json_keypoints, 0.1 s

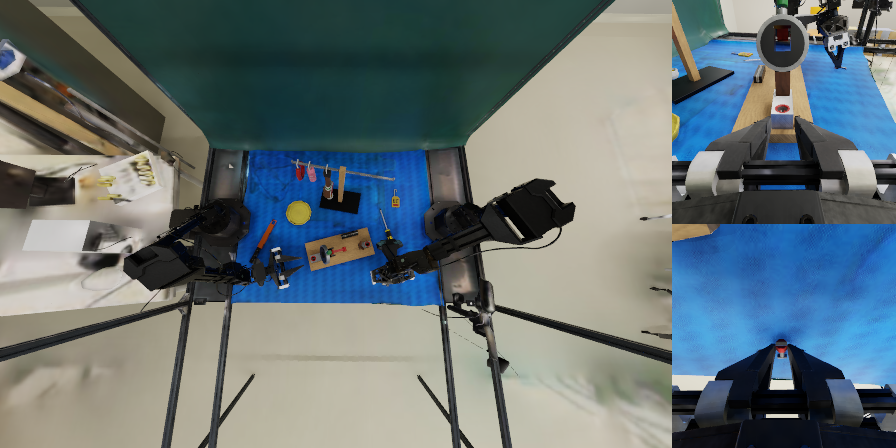R -225 -202 18, -28 -5 -96, 12 -99 1, 11. L -160 143 60, 27 -96 -10, -96 -28 0, 20. Camera -158 7 802, 20 0 -98, 1 -100 0
{"right": {"points": [-191.0, -196.8, 132.7, -226.6, -186.8, 17.5, -222.7, -218.1, 17.9]}, "left": {"points": [-192.4, 257.8, 72.4, -178.7, 137.6, 60.2, -140.4, 148.5, 60.1]}}

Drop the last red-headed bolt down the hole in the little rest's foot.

{"right": {"points": [-194.8, -198.0, 175.6, -222.4, -191.9, 58.6, -219.3, -211.7, 58.5]}, "left": {"points": [-192.1, 257.6, 72.3, -178.3, 137.4, 60.2, -140.6, 148.1, 60.1]}}
